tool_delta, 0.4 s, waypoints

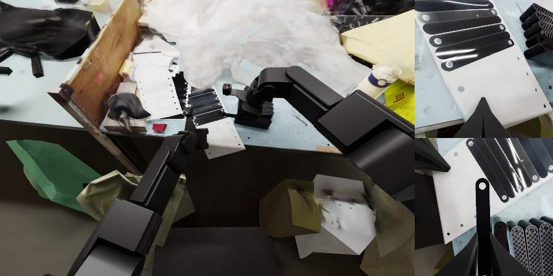R 109 519 394, -33 94 6, 22 1 98, 14. L -15 580 349, 44 68 59, 89 -41 -19, 0. Base. Camera 594, -1 86 51, 100 1 0

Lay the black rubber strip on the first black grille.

R483501494500499500495 L494499501501498499500 B500500500
